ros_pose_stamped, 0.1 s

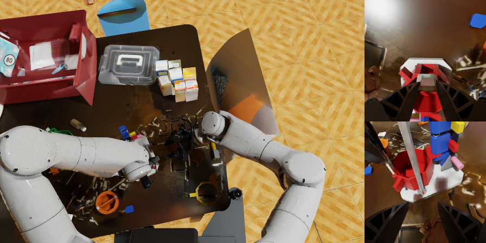R 399 31 97, -12 71 -69, 99 7 -10, 43. L 315 130 115, 13 5 -99, -47 88 -2, 34. Camera 69 -40 1194, 38 2 -92, 1 -100 -1
right_pose: {position: {x: 0.3993, y: 0.0312, z: 0.0973}, orientation: {x: -0.640, y: -0.661, z: -0.230, w: 0.317}}
right_gripper: {position: 0.0431}
left_pose: {position: {x: 0.3149, y: 0.1301, z: 0.1146}, orientation: {x: -0.243, y: 0.968, z: 0.009, w: 0.069}}
left_gripper: {position: 0.0336}

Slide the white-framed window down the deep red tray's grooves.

right_pose: {position: {x: 0.3993, y: 0.0311, z: 0.0973}, orientation: {x: -0.639, y: -0.661, z: -0.230, w: 0.317}}
right_gripper: {position: 0.0426}
left_pose: {position: {x: 0.3151, y: 0.1302, z: 0.1104}, orientation: {x: -0.243, y: 0.968, z: 0.009, w: 0.069}}
left_gripper: {position: 0.0290}
